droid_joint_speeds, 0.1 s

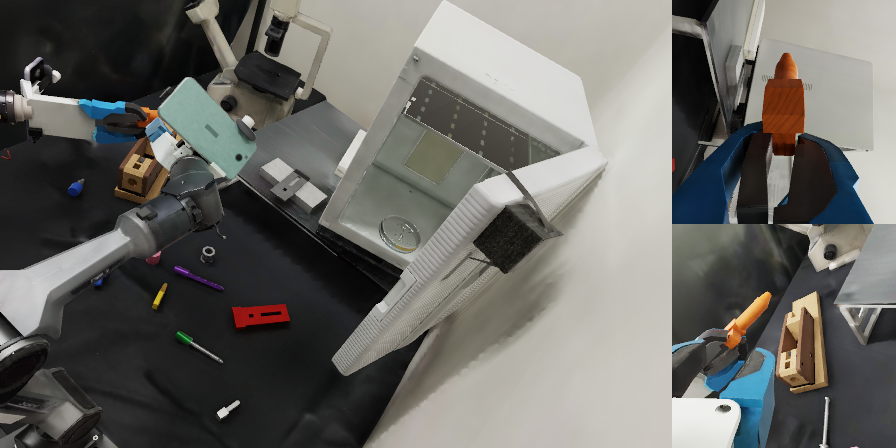R joints -1 69 -67 60 54 104, 366 -71 316, 66 63 -40, 40 -75 -53, 44. L joints -7 76 -39 50 -40 -6, 409 30 268, 78 -62 4, 9 18 98, 15. Camera -174 -509 867, 74 13 -66, 47 -80 37

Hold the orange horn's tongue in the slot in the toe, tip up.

[-0.03, -0.05, 0.08, 0.06, -0.03, 0.35, 0.70, 0.03, 0.01, 0.10, 0.26, -0.28, -0.41, 1.00]
